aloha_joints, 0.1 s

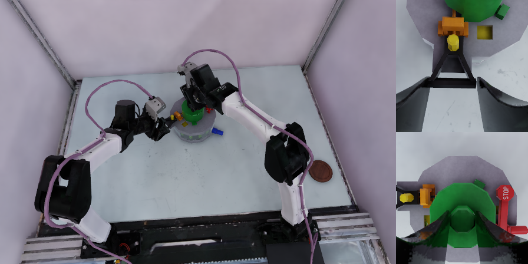R joints 33 120 107 -30 -2 -1, 468 -1 168, 60 42 -68, 56 -83 -1, 28. L joints -15 99 57 5 33 23, 410 119 110, 52 -70 -50, -80 -60 0, 55. Camera -91 5 923, 49 -2 -87, -7 -100 -1
[-0.254, 1.735, 0.993, 0.085, 0.572, 0.404, 0.66, 0.582, 2.086, 1.864, -0.530, -0.035, -0.009, 0.33]

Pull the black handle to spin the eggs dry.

[-0.191, 1.663, 0.917, 0.067, 0.621, 0.446, 0.52, 0.584, 2.095, 1.853, -0.623, -0.036, 0.001, 0.19]
